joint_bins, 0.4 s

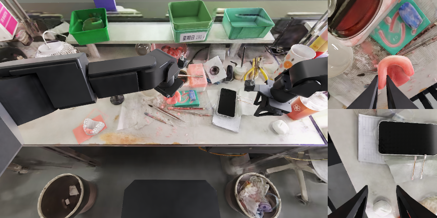R joints -66 61 94 -97 -59 32 53, 477 -294 96, 5 15 -99, 96 -27 0, 44. L joints 59 -19 -86 92 64 33 -75, 543 18 92, 11 -10 -99, -65 -76 0, 12. Torso joints 36. Base. Camera 218 25 538, 51 2 -86, 1 -100 -2

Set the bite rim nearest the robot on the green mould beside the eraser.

128 128 128 128 128 128 128 115 137 146 119 97 143 124 141 18 128 128 128 128
